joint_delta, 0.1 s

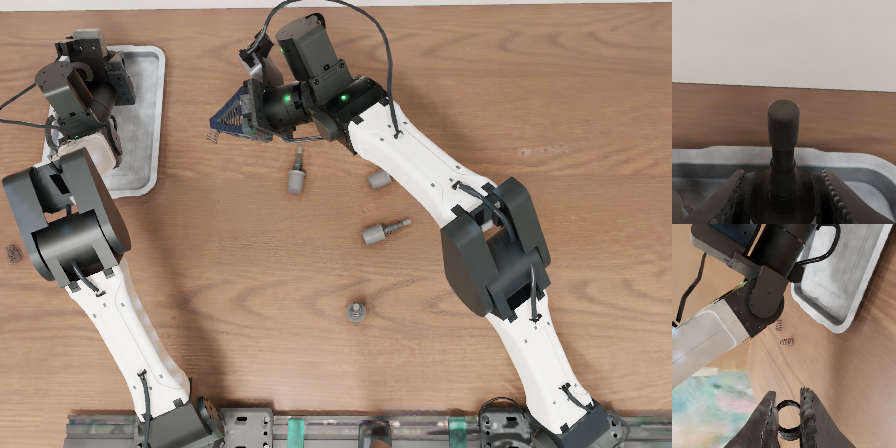R joints 37 140 122 -18 -49 47, 422 221 176, -3 92 -39, 25 -37 -89, 14. L joints 23 144 93 31 19 7, 619 457 56, 94 5 -33, 5 -100 0, 26. Camera 28 39 888, 32 2 -95, 0 -100 -2

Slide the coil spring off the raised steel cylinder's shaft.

R500502511492495495486 L502501499498505500474
